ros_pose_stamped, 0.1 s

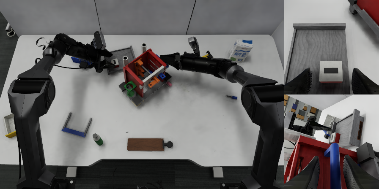R 482 -61 118, 33 91 -24, 34 -36 -87, 30. L 510 156 62, 18 -68 -71, -97 -26 0, 50. Camera -14 16 840, 43 1 -90, 2 -100 0
right_pose: {position: {x: 0.4818, y: -0.0612, z: 0.1183}, orientation: {x: -0.788, y: -0.042, z: -0.243, w: 0.565}}
right_gripper: {position: 0.0298}
left_pose: {position: {x: 0.5096, y: 0.1564, z: 0.0624}, orientation: {x: 0.734, y: -0.561, z: 0.303, w: 0.233}}
left_gripper: {position: 0.0497}

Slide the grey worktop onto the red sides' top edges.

right_pose: {position: {x: 0.4885, y: -0.0545, z: 0.1142}, orientation: {x: -0.791, y: -0.037, z: -0.248, w: 0.558}}
right_gripper: {position: 0.0287}
left_pose: {position: {x: 0.5133, y: 0.1475, z: 0.0505}, orientation: {x: 0.739, y: -0.556, z: 0.303, w: 0.232}}
left_gripper: {position: 0.0499}
